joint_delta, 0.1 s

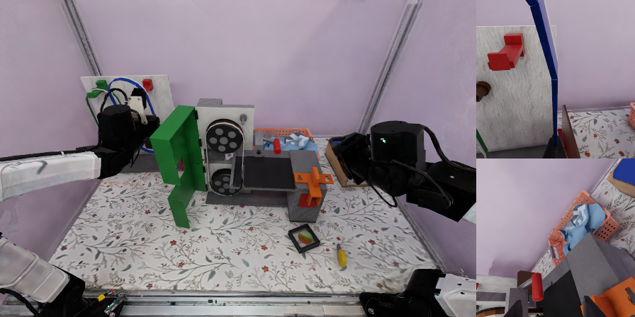R joints 45 55 51 -19 30 71, 285 -244 295, 93 18 -31, -17 -56 -81, 49. L joints -20 85 55 23 -16 -2, 457 277 288, 99 -9 -10, -9 -100 0, 2. Camera -174 6 647, 77 1 -64, 0 -100 -1

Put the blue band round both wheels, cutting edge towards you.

R500500500500500500499 L491458495562486537498
